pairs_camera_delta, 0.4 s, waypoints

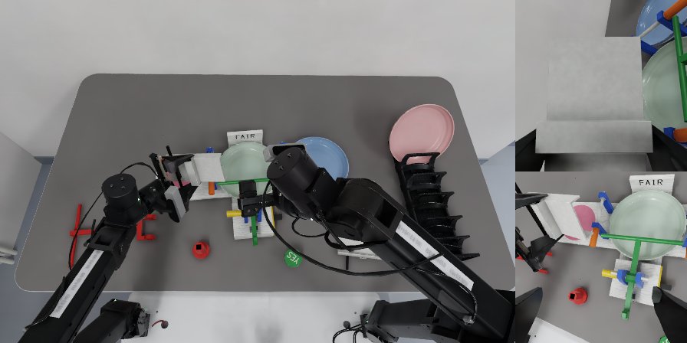R 13 36 601, -45 -7 89, 89 -11 44, 85. L -153 -5 738, 65 -50 57, 14 81 56, 68. Camera 896, 1 -43 -90

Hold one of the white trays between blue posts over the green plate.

R: position x=-1 y=-32 z=+15 rotation rx=-17.9 ry=-34.5 rz=-12.5 grip=-1 | L: position x=+49 y=+3 z=-65 rotation rx=+41.3 ry=+4.3 rz=+8.8 grip=-41
